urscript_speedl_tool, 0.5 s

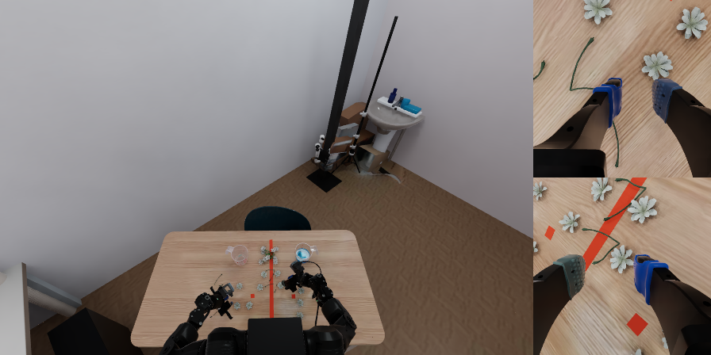R 83 1176 416, -67 70 25, 68 46 56, 42. L -198 1182 327, 35 89 31, 65 1 -76, 27. Camera 1249, -1 72 69, 100 2 0

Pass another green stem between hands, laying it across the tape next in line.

speedl(in_tool([0.000, 0.000, 0.000, 0.00, 0.00, 0.00]), a=5) # right
rq_move(142) # right
speedl(in_tool([-0.084, -0.022, -0.036, -0.04, -0.15, 0.09]), a=5) # left
rq_move(200) # left
